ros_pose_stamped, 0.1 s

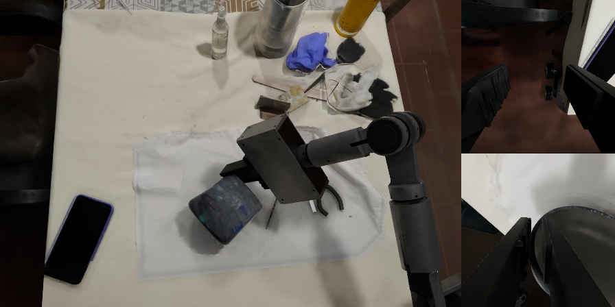R 430 -10 80, 5 64 -77, -68 -55 -49, 11. L 343 448 125, 0 -1 -100, 0 -100 1, 57. Camera 265 49 770, 28 -8 -96, -7 -100 6
right_pose: {position: {x: 0.4298, y: -0.0102, z: 0.0801}, orientation: {x: -0.873, y: 0.350, z: 0.104, w: 0.324}}
right_gripper: {position: 0.0113}
left_pose: {position: {x: 0.3434, y: 0.4475, z: 0.1254}, orientation: {x: 1.000, y: -0.001, z: -0.001, w: 0.005}}
left_gripper: {position: 0.0575}

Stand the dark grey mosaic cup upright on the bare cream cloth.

right_pose: {position: {x: 0.4304, y: -0.0004, z: 0.0878}, orientation: {x: -0.895, y: 0.318, z: 0.081, w: 0.303}}
right_gripper: {position: 0.0000}
left_pose: {position: {x: 0.3435, y: 0.4475, z: 0.1254}, orientation: {x: 1.000, y: -0.001, z: -0.001, w: 0.005}}
left_gripper: {position: 0.0567}
